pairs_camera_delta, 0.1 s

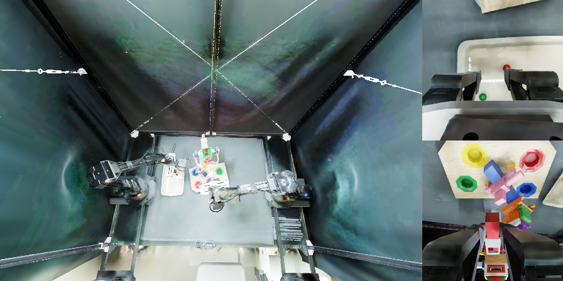R 8 231 1015, -9 -5 100, -99 15 -8, 13. L -241 196 1210, 23 44 87, -2 89 -45, 29. Camera 1240, 2 -44 -90

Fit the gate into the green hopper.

R: position x=-5 y=-17 z=-7 rotation rx=+0.4 ry=-1.7 rz=+1.3 grip=-13 | L: rotation rx=+0.0 ry=+0.1 rz=-0.1 grip=+1
